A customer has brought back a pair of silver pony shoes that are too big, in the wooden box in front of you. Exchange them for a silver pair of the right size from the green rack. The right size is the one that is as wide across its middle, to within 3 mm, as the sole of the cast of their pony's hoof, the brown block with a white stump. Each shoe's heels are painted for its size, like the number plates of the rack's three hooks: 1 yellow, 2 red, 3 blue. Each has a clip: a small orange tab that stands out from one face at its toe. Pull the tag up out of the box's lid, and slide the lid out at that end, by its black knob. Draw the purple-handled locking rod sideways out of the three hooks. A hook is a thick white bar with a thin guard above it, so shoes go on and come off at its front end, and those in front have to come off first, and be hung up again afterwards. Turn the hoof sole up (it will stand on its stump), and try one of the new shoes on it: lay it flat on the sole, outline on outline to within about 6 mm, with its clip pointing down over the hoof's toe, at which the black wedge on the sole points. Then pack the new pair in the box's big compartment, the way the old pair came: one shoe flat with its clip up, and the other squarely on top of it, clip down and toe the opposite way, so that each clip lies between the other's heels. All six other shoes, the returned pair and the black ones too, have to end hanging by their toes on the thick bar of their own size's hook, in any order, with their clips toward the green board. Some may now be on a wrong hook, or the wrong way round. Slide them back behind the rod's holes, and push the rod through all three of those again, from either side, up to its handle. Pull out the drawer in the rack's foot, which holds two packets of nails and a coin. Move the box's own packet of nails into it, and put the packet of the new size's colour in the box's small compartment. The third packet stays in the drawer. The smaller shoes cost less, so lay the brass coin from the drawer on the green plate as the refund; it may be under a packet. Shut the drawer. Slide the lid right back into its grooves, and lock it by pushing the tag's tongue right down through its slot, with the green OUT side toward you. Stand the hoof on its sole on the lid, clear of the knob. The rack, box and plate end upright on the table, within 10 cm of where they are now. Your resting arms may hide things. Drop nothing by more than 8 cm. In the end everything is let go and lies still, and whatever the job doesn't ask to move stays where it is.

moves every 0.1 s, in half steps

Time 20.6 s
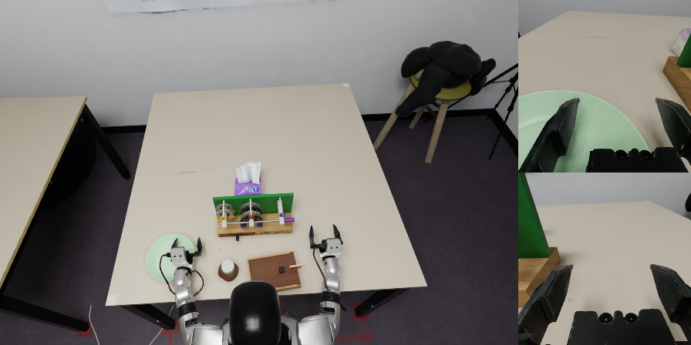C556 R551770373496503600600502504082e544763284 L420778365497515599600493504082e438767278

R479498495496488493500
R458496493489478486500
R423494485481460474480
R401494481477450467480
R387498472473442463490
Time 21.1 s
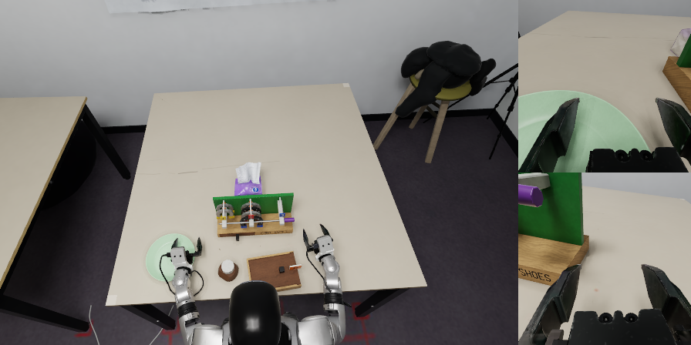C556 R538768371473516595595488529063e549761283 L420778365497515599600493504082e438767278

R383502465470442463500
R384508459468442461500
R385508458470442460500
R391514452471442458500
R396520450471444455500
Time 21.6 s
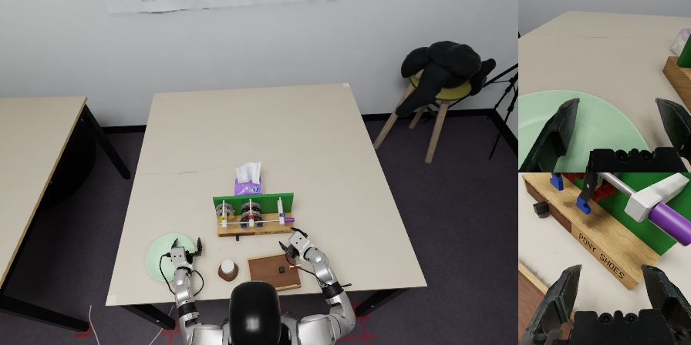C556 R511769361443547567564474572063e554754292 L420778365497515599600493504082e438767278

R398522448471444455500
R401522448473444454500
R406520448474446453500
R411520450474448453500
R411518453476450451500
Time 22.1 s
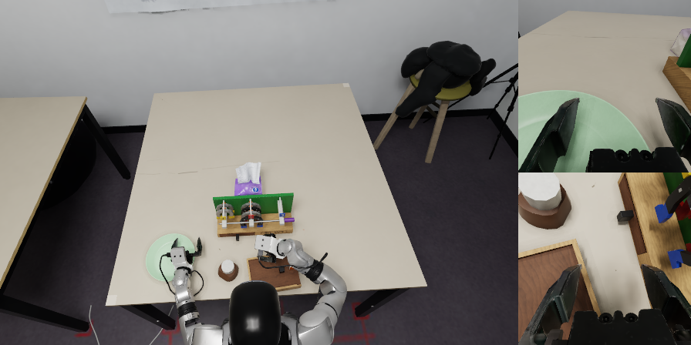C556 R487770350441576528513474596063e545743311 L420778365497515599600493504082e438767278

R415516454476450449500
R419514456477452447500
R422514459479454446500
R429512463481458451500
R437510469485460456500
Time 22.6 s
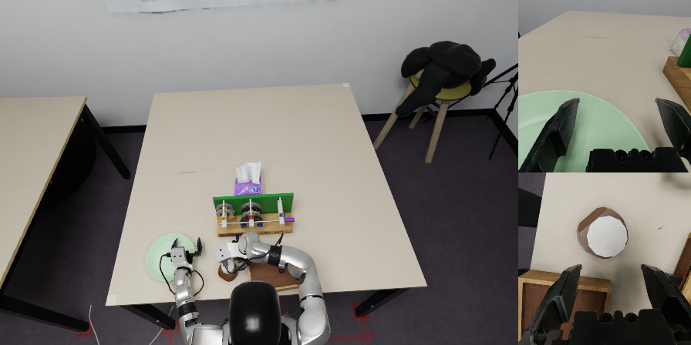C556 R466771337469595495465493593063e520728322 L420778365497515599600493504082e438767278

R459506481492474469500
R473502492496484479500
R491498505499496490500
R496494510
R500492511
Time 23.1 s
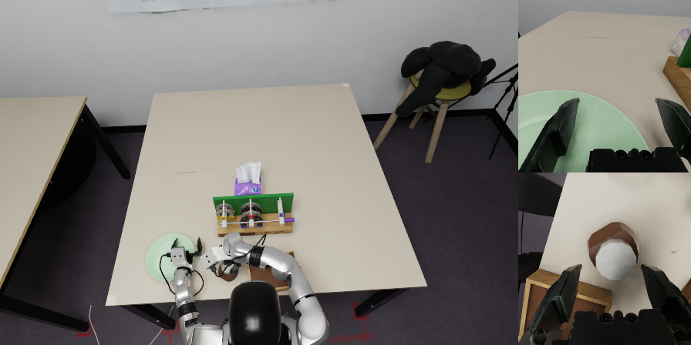C556 R461773334483598488453502588063e507725320 L420778365497515599600493504082e438767278

R497492508
R497492508
R497490508
R497492506
R497494503
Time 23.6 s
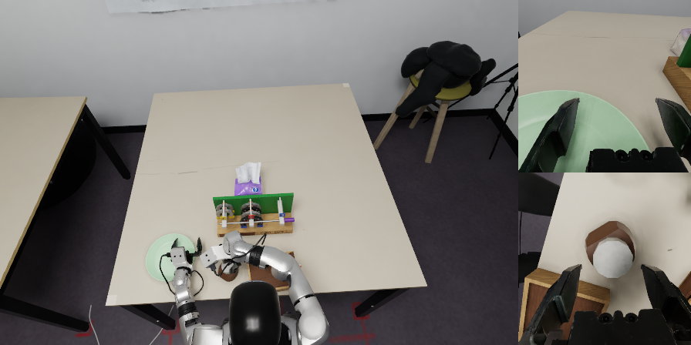C556 R461772335482598490454501589063e507724319 L420778365497515599600493504082e438767278

hold
hold
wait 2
R499518499
R496534498500498500500
R497542500
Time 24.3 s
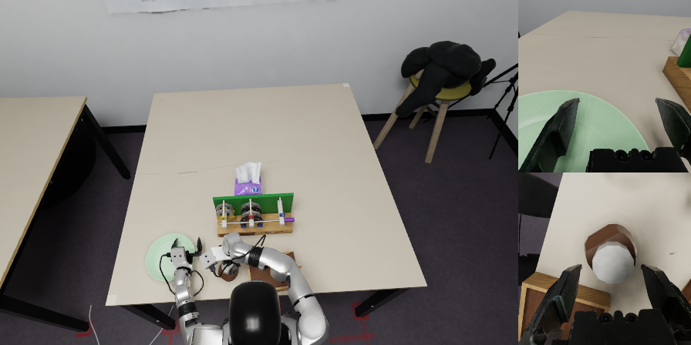C556 R460775335482598489454501589063e506726319 L420778365497515599600493504082e438767278

R500540503
R500532503
R501526501
R501516501
R503510500
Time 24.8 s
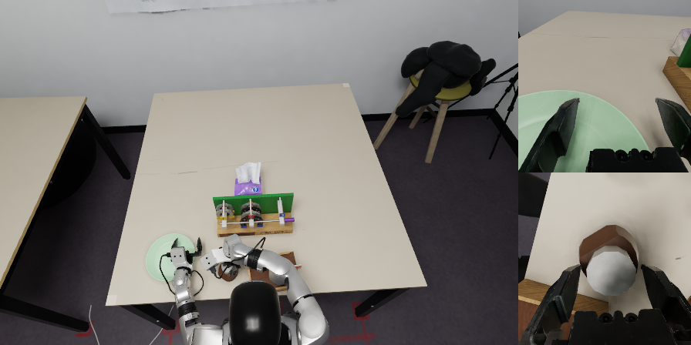C556 R460779335482598490454501589063e505729318 L420778365497515599600493504082e438767278

R501506499
R501506499
R501506499
R501506499
R501504499500498500460
R501504499500500500460
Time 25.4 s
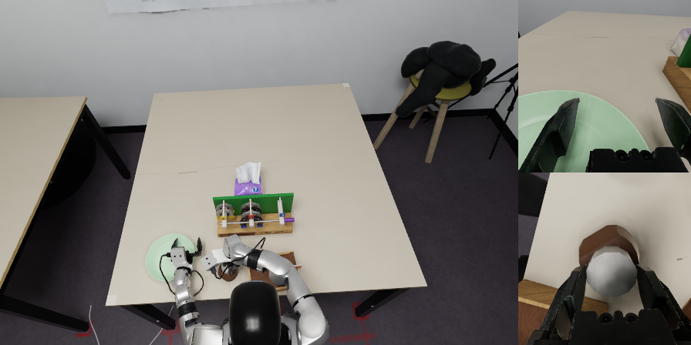C556 R460780335482598490454501589047e505729318 L420778365497515599600493504082e438767278

R501502499500500500460
R501500499500500500460
R501500499500500500460
R501502499500500500460
hold
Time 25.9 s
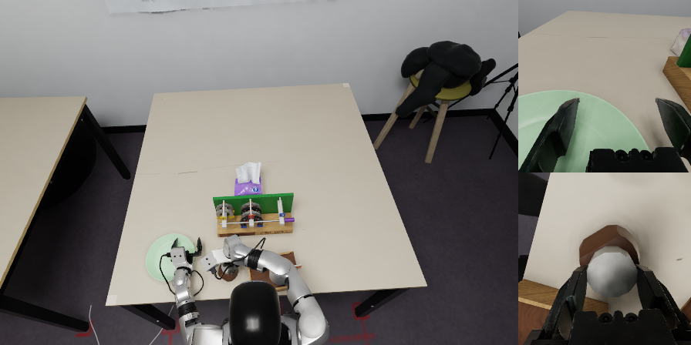C556 R460780335482598490453500588046e506729318 L420778365497515599600493504082e438767278

hold
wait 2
R500476500
R500448500
R506434503487510515490 L516482496507508510500
R508434506475520529490 L530464491515518519500
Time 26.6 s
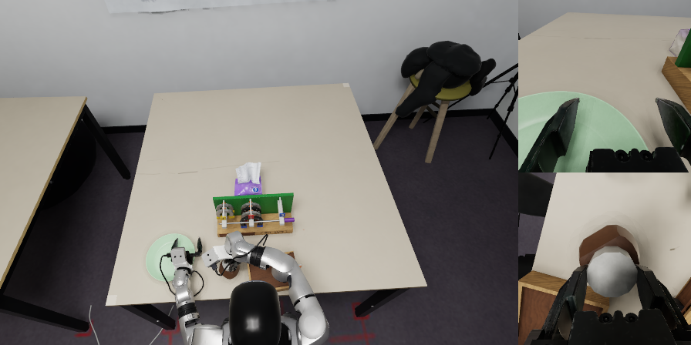C556 R462774336479597488458502591046e510727320 L422777364499513599600495502082e438767277

R518436507462530544490 L556440483526532533500
R521430505455532554490 L571422476533540543500
R528426506452536560490 L586420471537546548500
R527422508453534561490e585512499 L591422468538548549500
R531420509455536563490e581512492 L593432467540548550500
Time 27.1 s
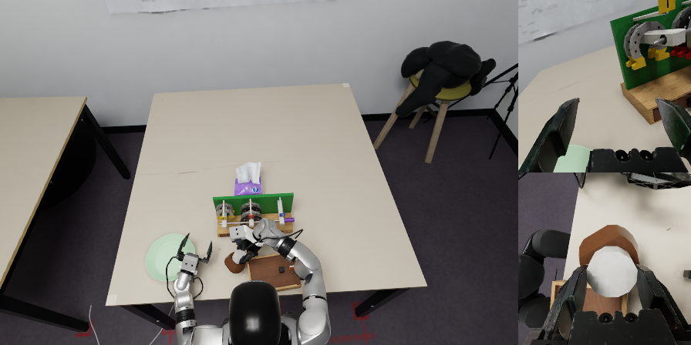C556 R472763340440574470483525595046e528731321 L437762359530493595592530474082e435766273

R534418512456536564490 L591436462541548549500
R535416511457536566490 L590442461541548549500
R541412516459536564490 L590444461541548549500
R546408519459536564490 L589446460543548548500
R550408521460536566490 L587450458541548546500
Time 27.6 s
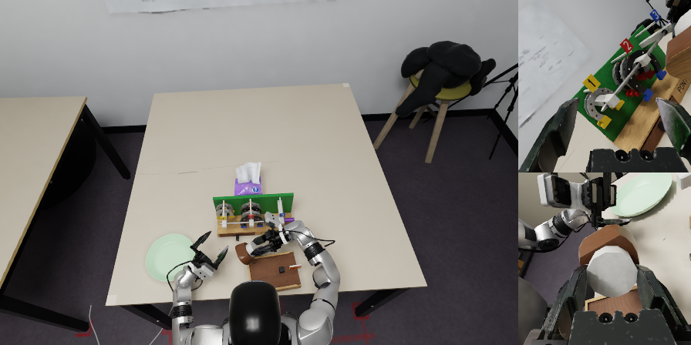C556 R483752343408531476497554584046e543738315 L457749351567484573559570461082e431764276

R550412521463536563490 L584454458541548546500
R550416521466534560490 L583458459541546546500
R538426516476524548490 L576464464539542543500
R528438512486516535490 L569470468534538539500
R514456506495506521490 L550480477525528529500
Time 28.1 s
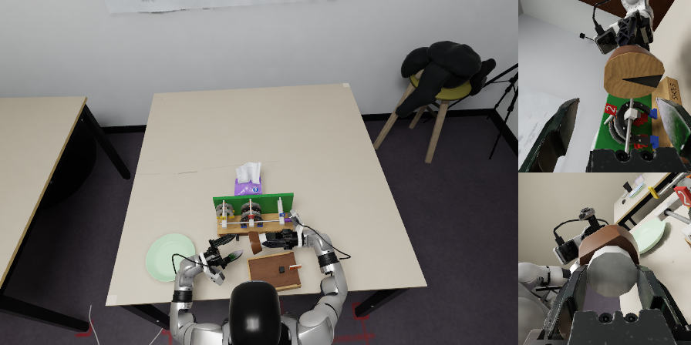C556 R492742347400497495494571570046e549744309 L475740343591493541520594473082e428759286

R507468502501502513490 L533486485517520520500
R503476500504500507490 L513494493508510512500
R501478501504500507490 L501496499503502506500
R500478500504498507490 L497498503
R500478500504498507490 L496496504
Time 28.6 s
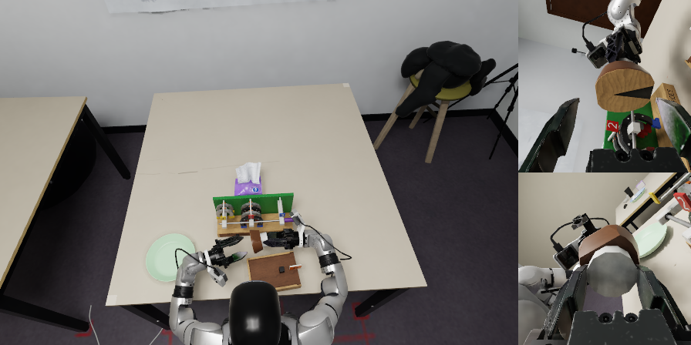C556 R492740347400494496493572569046e549744309 L478739342594498535511597477082e428758289

R500482500506498506490 L496496504
R501488501 L496496504
R501492501 L496496504
R501496501 L497496503
L497498503
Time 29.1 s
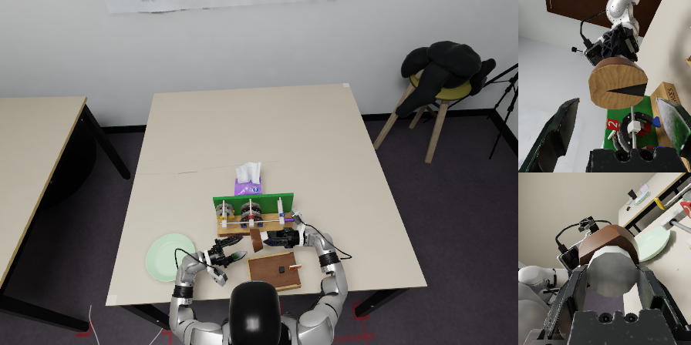C556 R493738347400492495491570571046e549743309 L478739342593498535511597477082e428758289

hold
hold
hold
hold
L518500507500502497500
L538502516
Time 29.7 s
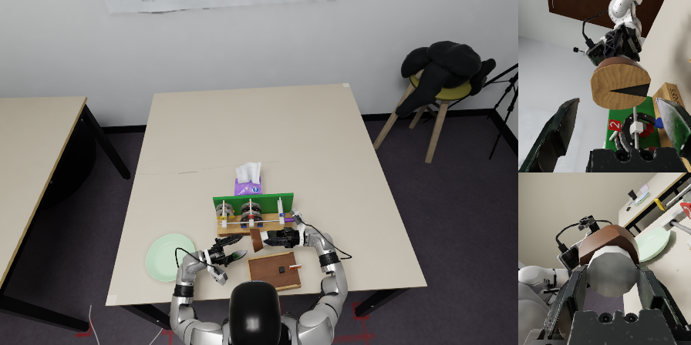C556 R493738347400492495491570571046e549743309 L479738343594496535512597477082e429758290

L549506522499500499500
L549510522
L539508518
L531506512
L517506506
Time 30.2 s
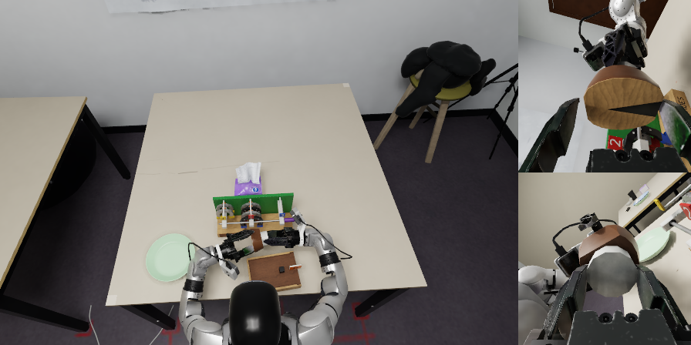C556 R493738347400492495491570571046e549743309 L487739347593496535513596477082e434759295

L510506502
L506504500
L506502500
L506502500
L506502500
L504502499499500499460
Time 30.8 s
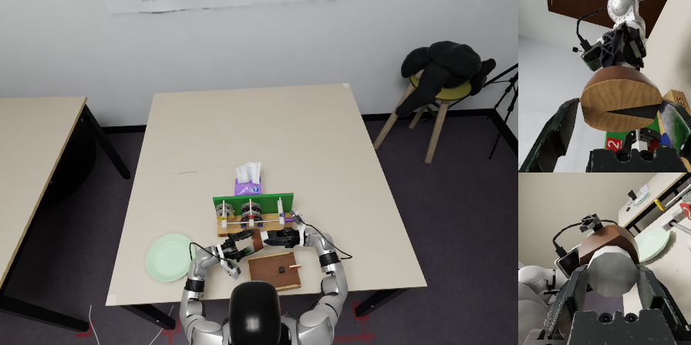C556 R493738347400492495491570571046e549743309 L488739347593497535512596476077e435759295

L503500500499500499460
L501498499500500500460
L501498499500500500460
L501498499500500500460
hold
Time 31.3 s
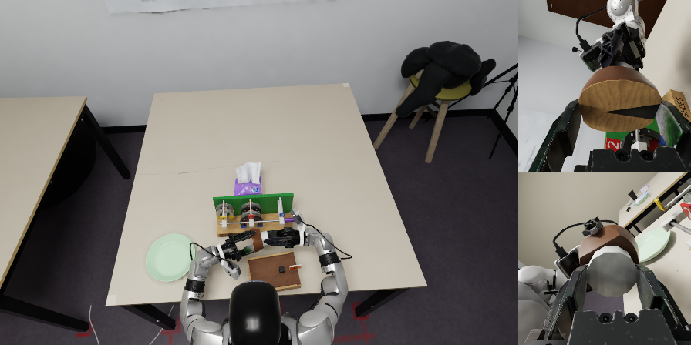C556 R493738347400492495491570571046e549743309 L488739347593497536512596476072e435759295

hold
hold
hold
R499502499499500499517
R499500499499500499517
R499500499500500500514
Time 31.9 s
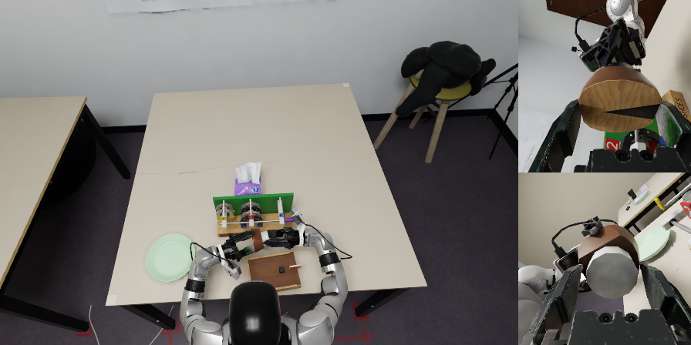C556 R493738347400493495491570571061e550743309 L488739347593497536512596475072e435759295

hold
hold
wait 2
R518500502
R535504502
R549508505
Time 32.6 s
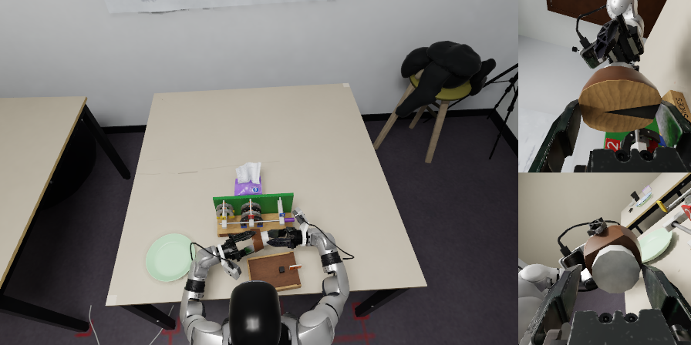C556 R496737347401491494489569571062e551742309 L488739347593497536512596476072e434759295

R552514505
R534512504 L486510494503502514490
R517510503 L471522489504506530490
R507508502 L449538482503508552490
R506510503 L440546477501510565490
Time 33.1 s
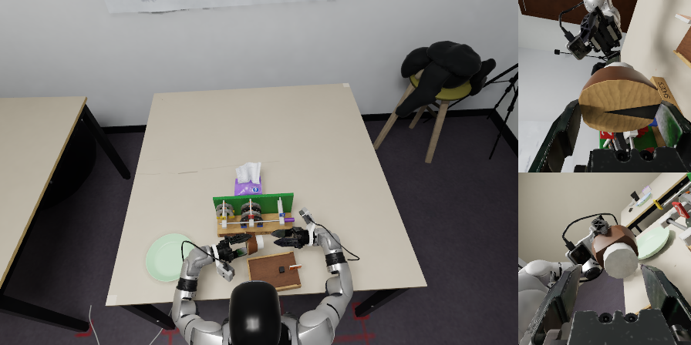C556 R501738347401490494489569571062e553741308 L481744345593518533489597478072e429754295

R506508503 L433556476500512575490
R506508503 L431556474500514575490
R504506502 L426560477498512576490
R501504501 L423562477498512579490
L423560477498512579490
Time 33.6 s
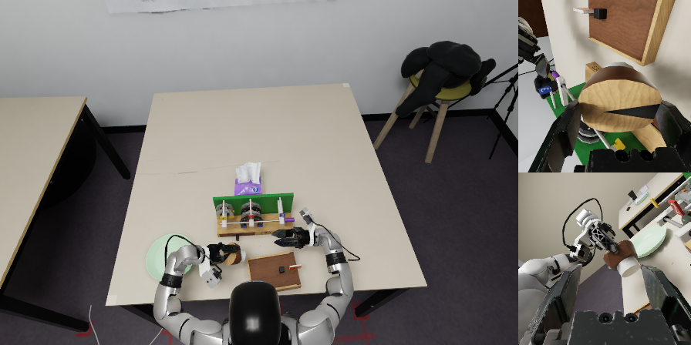C556 R501739347400492495491570571062e553741308 L466755339569568524434573483072e419742295

L420560477497512581490e476442495
Re507490499 L417560477497512581490e479444495
Re508490500 L410564478497510583490
R500494500 L420564480495512576490
R497494500 L421556484495510573490
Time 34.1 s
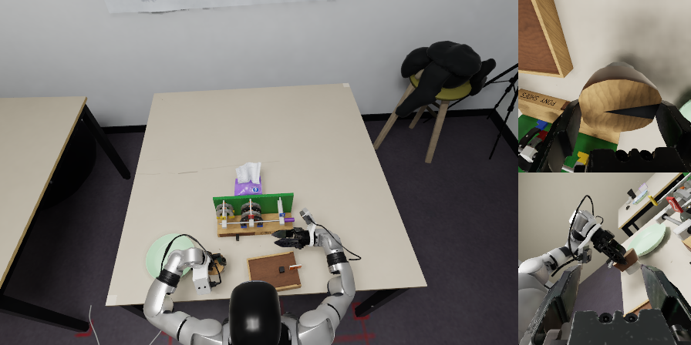C556 R501739347400493495491570571062e554740308 L449767334522596517403523492072e416733295

R500496500 L437540491499506557490e497480503
L452526493500504541490e496478501
L469516496499500523490
L484510498498498510490
L489502505500496506490
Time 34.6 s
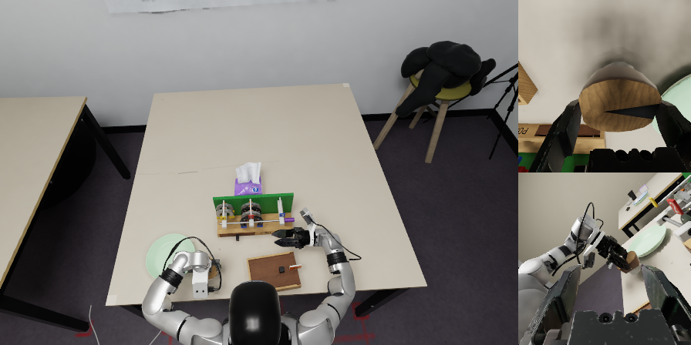C556 R501739347400492495491570571062e554740308 L444772332502599516400502497072e416731295

L490500507501496504490
L489500505501496504490
L489498505503496503490
L490498504
L494498503
